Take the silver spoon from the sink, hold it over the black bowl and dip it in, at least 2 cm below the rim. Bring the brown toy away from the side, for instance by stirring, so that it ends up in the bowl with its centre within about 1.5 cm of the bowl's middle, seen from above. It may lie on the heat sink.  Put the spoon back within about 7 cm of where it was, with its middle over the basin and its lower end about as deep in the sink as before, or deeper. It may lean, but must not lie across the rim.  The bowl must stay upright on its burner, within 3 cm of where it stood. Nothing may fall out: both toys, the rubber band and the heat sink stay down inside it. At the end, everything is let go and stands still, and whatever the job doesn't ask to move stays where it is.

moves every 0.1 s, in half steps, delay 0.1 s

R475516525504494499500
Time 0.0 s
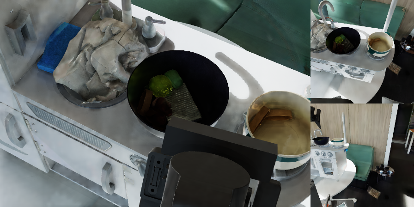C557 R517631296523565573595500470074

R449532552508488499500
R424562571506484501491
R418600570496484503491
R419620576492488503495
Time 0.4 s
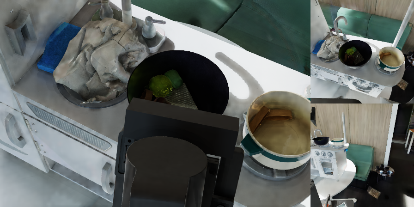C557 R509629307517553583598501479065

R423624579492488501500
R427618581492490499495
R431618582490492499500
R435618580490492499494
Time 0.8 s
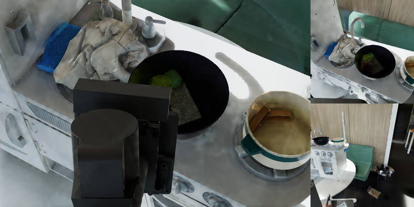C557 R495641324509549587599501490059

R439610583492492499500
R447588584496494499495
R450568586500494498500
R457556577
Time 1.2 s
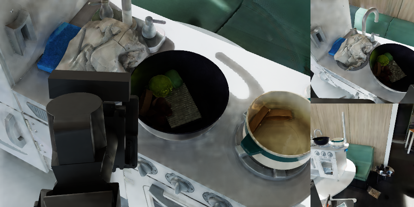C557 R485655339503549587600500496052

R462556570498496498500
R476548541
R489538519
R496526503
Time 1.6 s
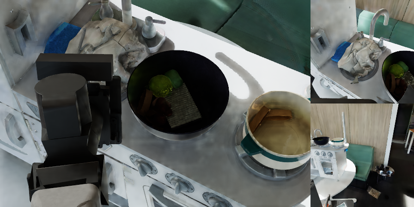C557 R480660349501548588600500499051

R496520503
R496522501
R496524501
R496524499
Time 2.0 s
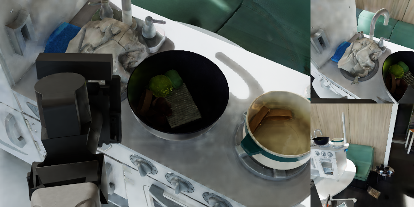C557 R480661349502548588600500498051

R498518500
R500510500
hold
hold
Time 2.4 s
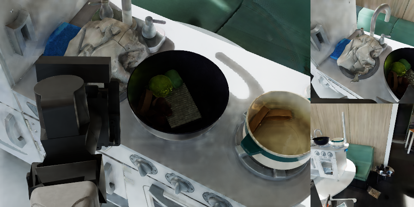C557 R479663349502549587600499498051

hold
R496522532508500501500
R490542563516498500500
R489564569514498500500
R490574557508498497500
R492562547510498497500
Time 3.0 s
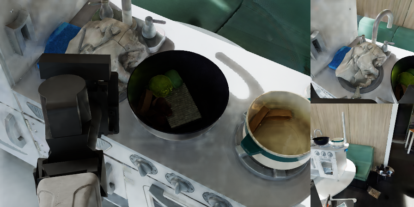C557 R478670360501540592600501498051

R492544545512498498500
R493534537510498497500
R494532531510498497500
R496520518506498499500
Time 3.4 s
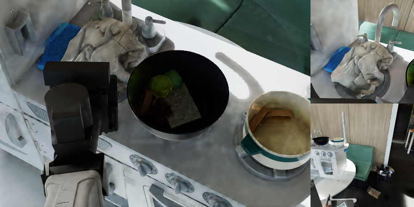C557 R477678367501533594600501499051

R499512506
hold
R500496502
hold
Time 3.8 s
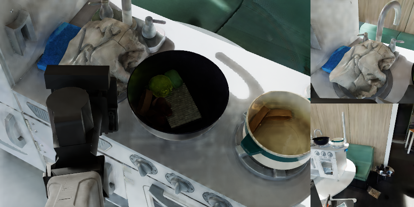C557 R476680369501532595600500499051

hold
R500498502500498498460
R500498502500498498460
R498498500500498500463
R498502498500500500485
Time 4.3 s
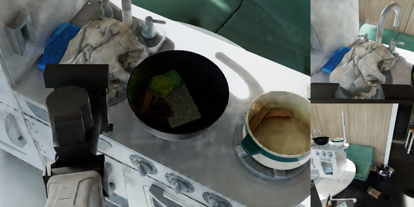C557 R476680369501531595600500499016

R500502498498500500489
R500502498498500500489
R500502498500500500489
R500478502484500500490
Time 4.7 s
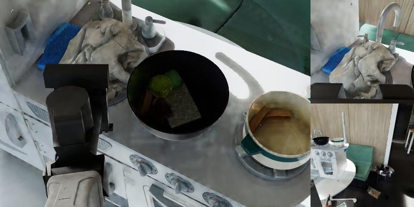C557 R476680369501531595600499499012

R499454504466500499490
R501428510457500502490
R501416508457500504490
R501404508467502506490
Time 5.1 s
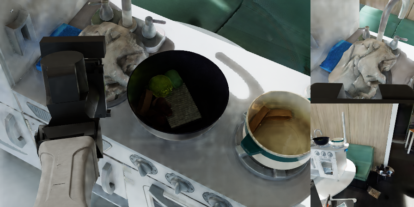C557 R476677369502550587600497500011

R497412506471502506490
R500408500483502508490
R501394494493502507490
R509372481503512506490
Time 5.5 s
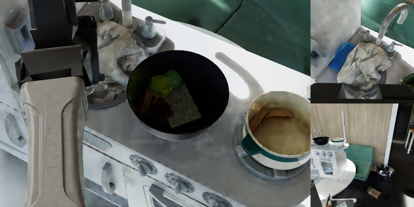C557 R475657368501568573600497501011

R516358474512520504490
R527374463516536502490
R538400457516550500490
R542440445509560505490
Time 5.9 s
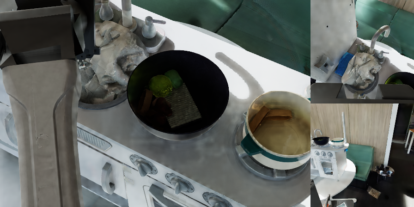C557 R477636364507564576600498492011

R539446435511564510490
R540444439516566516490
R542446443518566518490
R542452445517566522490
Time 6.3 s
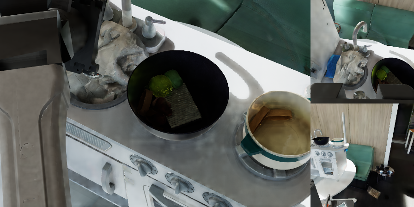C557 R481634357524565572595500469011

R540462445515566526490
R540468445513564526490
R543468449514564528490
R553460451519566527490
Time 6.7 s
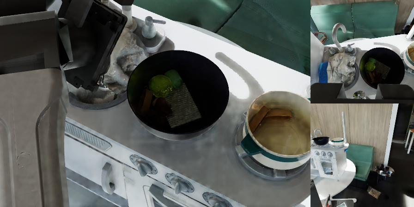C557 R486632349540567562579510439011

R559450453523566525490
R572460475518554515490
R577476494513538506490
R563498510508524499490
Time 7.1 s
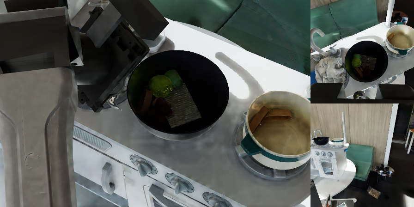C557 R492632343549570551559516421011

R543538514494514497490
R525538511494508497490
R515528506496506497490
R516510498498506498490
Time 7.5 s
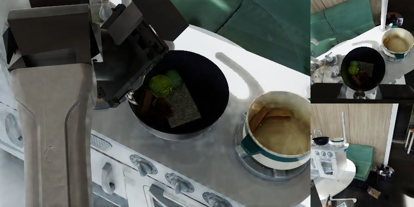C557 R497634345552570549555517418011

R517508494498506498490
R517508492498506500490
R517508492496506499490
R515500492
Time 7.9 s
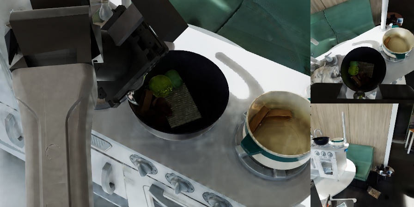C557 R497636345552570549555516418011

R513496496
R506494503
R502494502
R500494502
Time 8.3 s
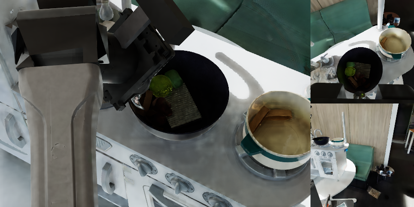C557 R499636344554570547553515416011

R500496502
hold
R500506502
R500510500
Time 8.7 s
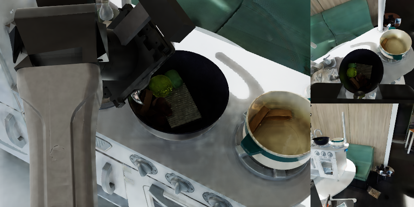C557 R499634345554569548553517417011

R500510500
R500508500
hold
hold
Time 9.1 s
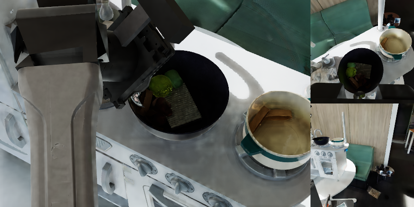C557 R499635345554570547553516416011

hold
R504520503500508500490
R507542507498518500490
R509562509494518497490
R506574513490514497490
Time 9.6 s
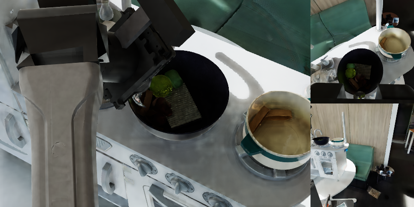C557 R499638345556570545549516414011

R505564511492508497490
R505554511492504497490
R507546509492502497490
R509544509492502497490
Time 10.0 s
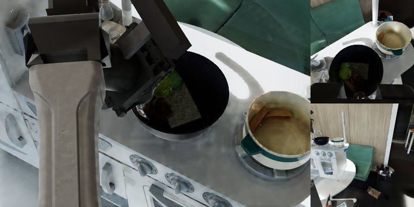C557 R500647347558571539546511412011

R517532512
R518518515
R518506517
R516494518506498501490
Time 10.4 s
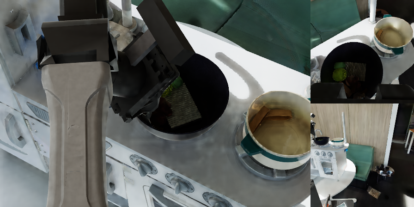C557 R503654348560572535544507411011

R512490516508496501490
R512490516508496501490
R511494508
R508490501
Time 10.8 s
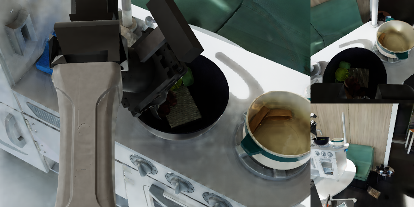C557 R506654351560571537544510411011

R502490500
R496488501
R494488503
R494488503
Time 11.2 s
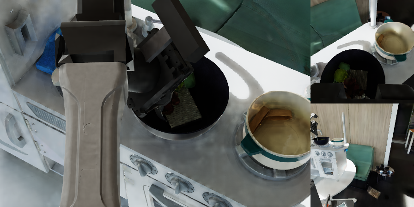C557 R507654351560571537543510410011

R494488503504496503490
R494488503
R496490501
R496490497
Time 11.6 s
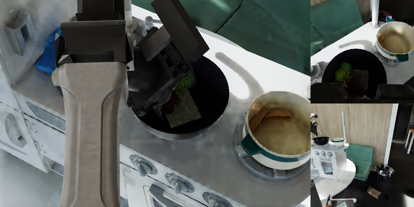C557 R507654352559571538544510411011

R498490498
R499490496
R499490496
R499490496
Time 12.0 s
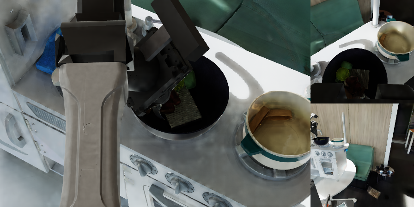C557 R506654352559571538545510411011

R498488498
R500490500
hold
hold
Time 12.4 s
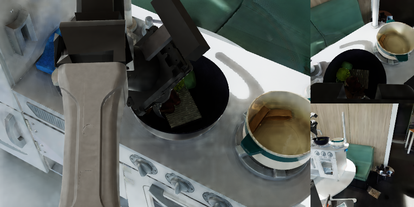C557 R506652351559571539545511411011

hold
R490498499508512503490
R480494497516524504490
R478498499523536507490
R475498503527542510490
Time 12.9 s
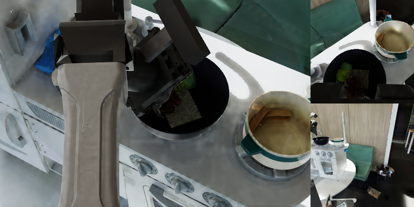C557 R506653351560571537539515409011

R489500507523532507490
R506498515518522502490
R522498515512512500490
R529502512506508497490
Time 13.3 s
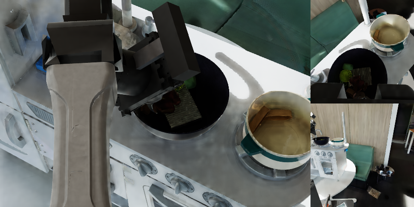C557 R504652352562570536526525407011

R533504508503506496490
R540508501499506496490
R540508503499504496490
R536508505
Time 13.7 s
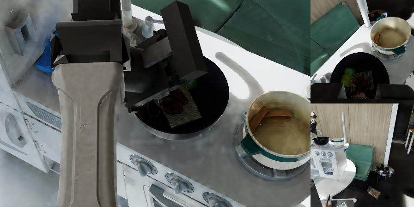C557 R507651353563569537524528407011

R516500498498502498490
R499492494
R489476492504500499490
R484456496510500499490
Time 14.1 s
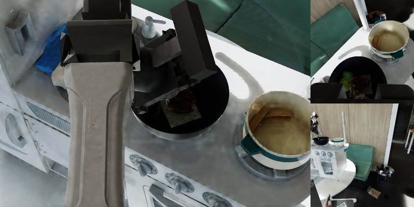C557 R509651352563569536524526407011

R483436492512496500490
R478422487512488498490
R471432492501470494490
R466450499489454490490
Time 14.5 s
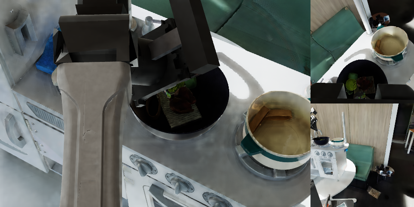C557 R509641351563566542526532409011

R471484502485462492490
R475502507489474494490
R481502508494484497490
R483500508498490498490
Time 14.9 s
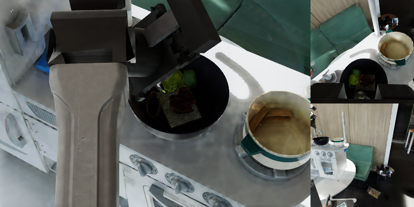C557 R507637350558566547541527413011

R485500508500494500490
R485500508
R489500507
R493504505
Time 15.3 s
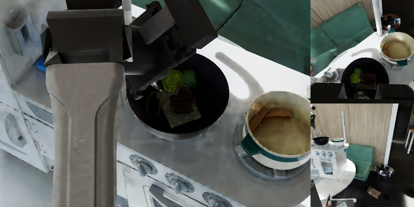C557 R505636351557566549543527414011

R499510504
R500510502
R500516502
R500516500
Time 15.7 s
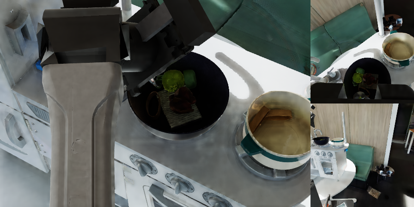C557 R505635351556565550544528415011

R500516500
R500516502
R500514500
R500510500
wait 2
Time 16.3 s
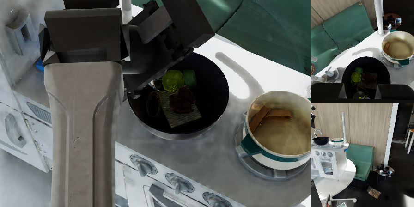C557 R505637351556566549544527414011

hold
R487486506495484489490
R476474513491470479490
R463466519488458470490
R461468519486452466490
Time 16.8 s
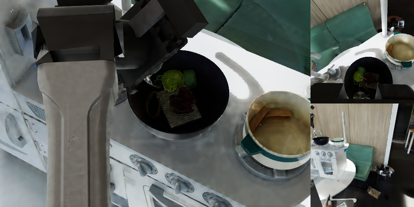C557 R503635353556565552549524416011

R464474515484448466490
R467478518484446468490
R463482517486444470490
R457484521490442472490
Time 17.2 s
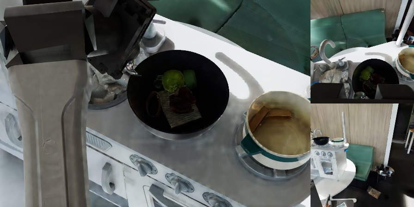C557 R495630356549560563574510433011

R450502514487440478490
R449500505486436486490
R451488508491436495490
R452482514494436503490
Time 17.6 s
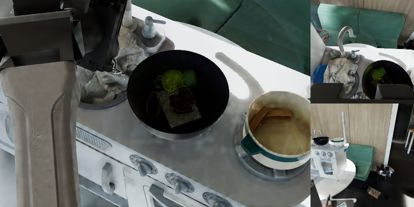C557 R487637361535562571591498458011

R449506517497436504490
R446534525501436504490
R460580511492448501490
R476590497488462500490
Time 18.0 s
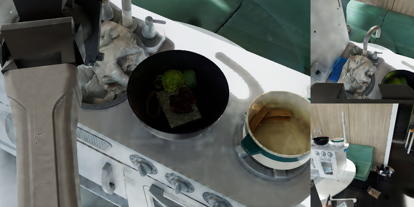C557 R478642366510563577599500487011

R494560499494478501490
R506538503498488500490
R514510504
R518504500
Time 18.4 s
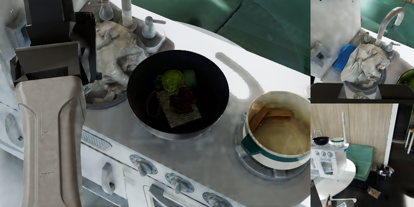C557 R474655366500567574600500500011

R519504496
R520504499
R521502497
R520500499
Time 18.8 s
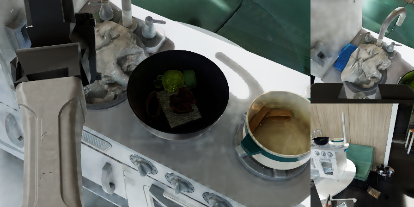C557 R474655366500567574600500501011

R518498498
R512492500
R504490499
R498488498
